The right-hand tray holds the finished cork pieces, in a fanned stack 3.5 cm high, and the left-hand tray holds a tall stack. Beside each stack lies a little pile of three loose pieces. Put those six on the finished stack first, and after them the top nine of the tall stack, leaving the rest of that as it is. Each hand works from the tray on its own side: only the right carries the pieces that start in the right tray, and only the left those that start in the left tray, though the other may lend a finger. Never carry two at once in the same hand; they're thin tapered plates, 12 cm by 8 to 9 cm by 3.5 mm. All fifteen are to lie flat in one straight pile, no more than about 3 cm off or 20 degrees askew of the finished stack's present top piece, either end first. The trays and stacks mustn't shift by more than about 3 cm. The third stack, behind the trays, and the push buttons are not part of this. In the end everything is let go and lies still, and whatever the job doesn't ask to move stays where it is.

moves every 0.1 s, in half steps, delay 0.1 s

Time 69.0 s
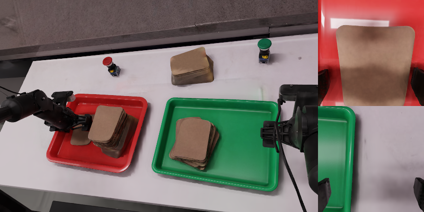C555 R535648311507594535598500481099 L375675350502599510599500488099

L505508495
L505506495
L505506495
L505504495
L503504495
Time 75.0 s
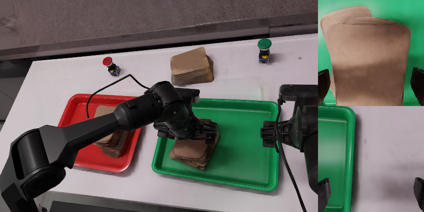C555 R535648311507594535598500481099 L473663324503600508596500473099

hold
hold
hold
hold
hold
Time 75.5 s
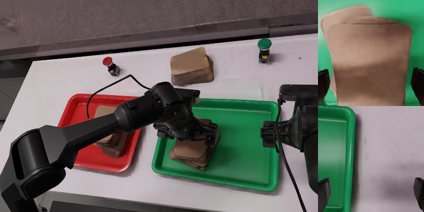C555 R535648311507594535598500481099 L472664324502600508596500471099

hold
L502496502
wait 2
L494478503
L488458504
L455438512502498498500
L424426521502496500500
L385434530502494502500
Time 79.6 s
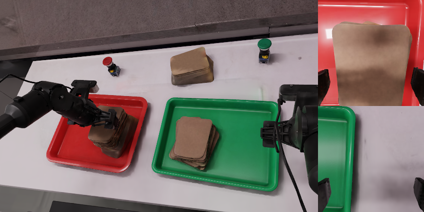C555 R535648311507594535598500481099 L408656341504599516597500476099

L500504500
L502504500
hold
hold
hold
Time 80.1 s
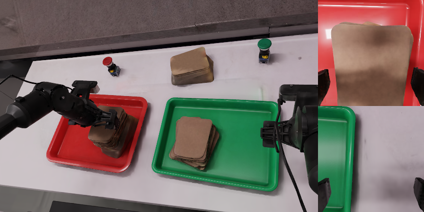C555 R535648311507594535598500481099 L408656341504599517597500476099

hold
L500500498498502498478
L500500498498502498478
L500500498500502500489
L500500500500500500494
L500500500500500500494
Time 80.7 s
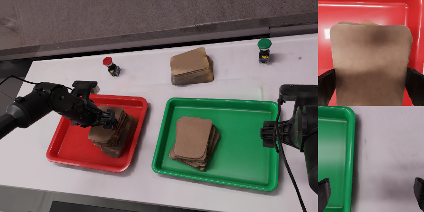C555 R535648311507594535598500481099 L408657341504599516597500476084

L498500500500500500494
L500488500500500500504
L500476500
L500466500
L500460502
L500466502
L498476502
L498484502
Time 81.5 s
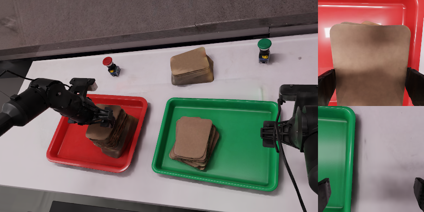C555 R535648311507594535598500481099 L408653341504599515597500476084

L498486502
L501486504
L501486504
L500490502
L500494500
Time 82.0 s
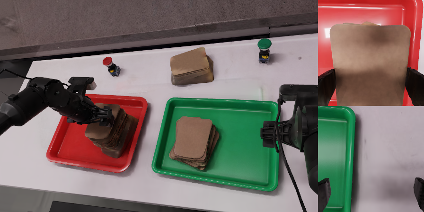C555 R535648311507594535598500481099 L408652341504599516597499476084

hold
hold
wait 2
L524496495
L547492488
L588492476500502500500
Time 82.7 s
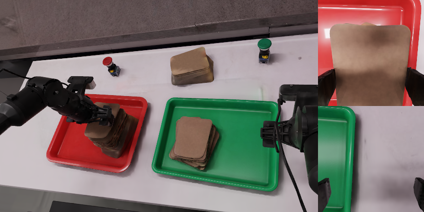C555 R535648311507594535598500481099 L409651341505599516597499477084

L617494468
L640502461498502502500
L649508455499502504500
L653514455
L653516455500502502500
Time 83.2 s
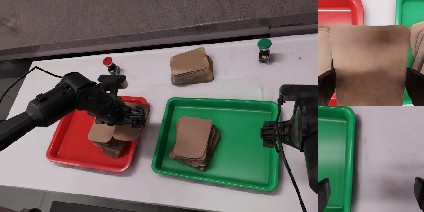C555 R535648311507594535598500481099 L440649333506599516596499474084

L645522456
L637526457
L614530464
L595532469503502504500
L562534479
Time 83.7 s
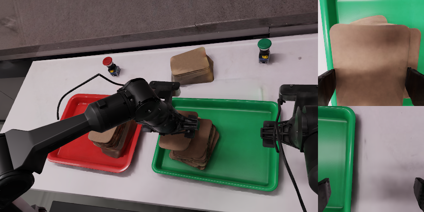C555 R535648311507594535598500481099 L468656325506599515596498473084

L539534489
L518524496
L508512499
L506500501
L504498501
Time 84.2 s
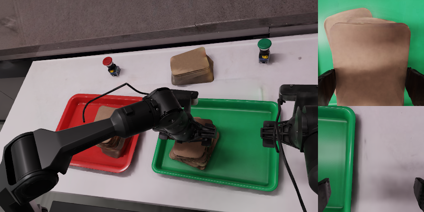C555 R535648311507594535598500481099 L473662324504599515596500473084

L502498500504502499517
L500496500504502499517
L500494498504502499510
L500494498
L500494498
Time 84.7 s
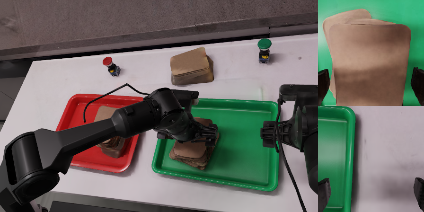C555 R535648311507594535598500481099 L473663324504599515596500473099

L500494498
L500494500
L500492500
L500494500
L500496500
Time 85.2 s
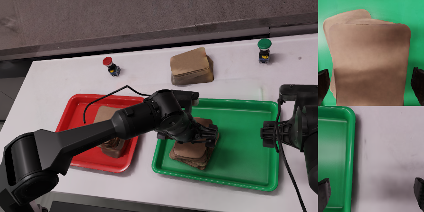C555 R535648311507594535598500481099 L473662324504599516596501472099

hold
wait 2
L490478501
L478454505
L433436515
L392432523498498502500
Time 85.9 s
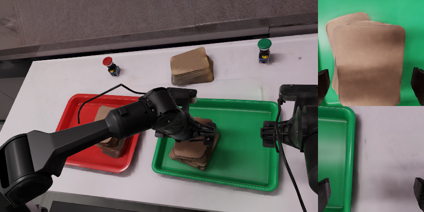C555 R535648311507594535598500481099 L471656324506598518596499471099

L354446536497496505500
L336460539497494505500
L328480538494496503500
L328494538494496503500
L338508538494498501500
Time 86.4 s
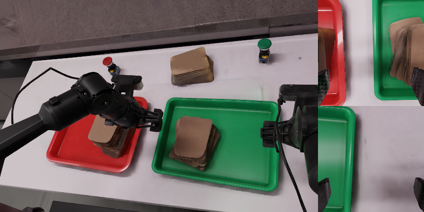C555 R535648311507594535598500481099 L440645331504598518597501474099

L350518539
L376530535496500499500
L397536532
L435540525
L462542519496498499500
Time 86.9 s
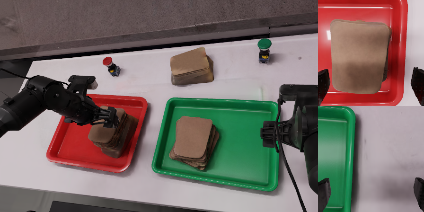C555 R535648311507594535598500481099 L409648338503598518597502475099

L486534512
L497528506494498497500
L501524504494498497500
L503522504494498497500
L505522503494498497500
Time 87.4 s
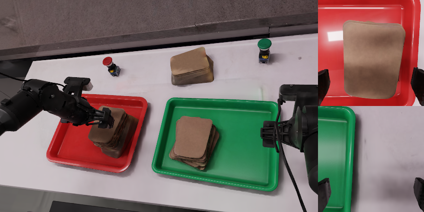C555 R535648311507594535598500481099 L407649339503598519597502475099

L505522503494496497500
L502518502494498499500
L502512502
L500506500
hold
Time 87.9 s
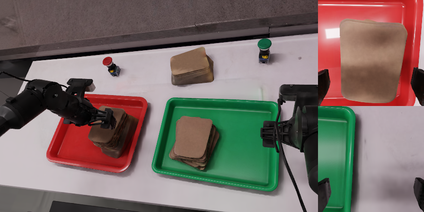C555 R535648311507594535598500481099 L407652340504599516597500476099

hold
hold
L502508502500504500500
L503518504500510500500
L503524504500512500500
L502528502500512500500
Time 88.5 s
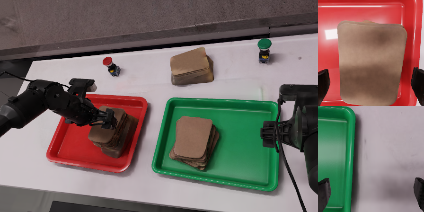C555 R535648311507594535598500481099 L408654340505599516596500472099

L500522500500506500500
L500516500
L500508498
L500506498
L500504498
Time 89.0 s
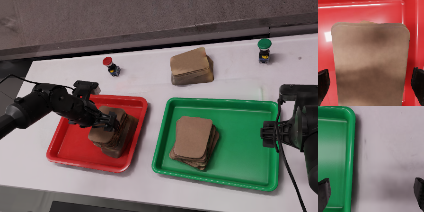C555 R535648311507594535598500481099 L408657341505599516595500469099

L500506498
L500504498
L499504496
hold
hold
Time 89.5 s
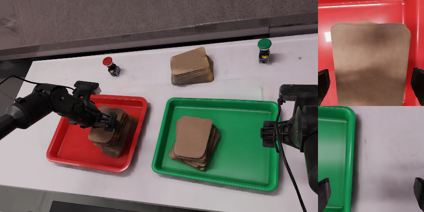C555 R535648311507594535598500481099 L408657341505599516595500469099

hold
hold
hold
hold
L500498500500500500478
L500498500500500500478
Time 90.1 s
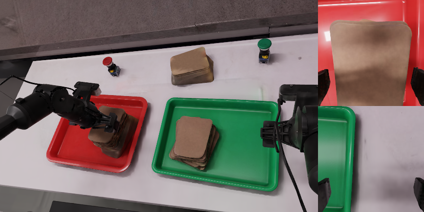C555 R535648311507594535598500481099 L408658340505599516595500469089

L500498500500500500489
L500498500500500500494
L500498500500500500493
L500498500500500500494
L500486500500500500504
L500474500
L500466500
L500462502
